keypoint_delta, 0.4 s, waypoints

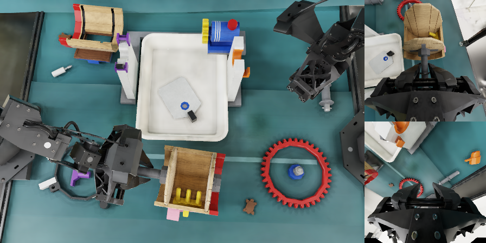R 256 633 284, -8 100 -1, 71 6 71, 38. L -82 679 101, 66 74 -12, -18 0 -98, 22. Camera 785, -1 95 30, 100 1 0

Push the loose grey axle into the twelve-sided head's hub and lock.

R535545572518494465536493421 L500500500502500513498500487
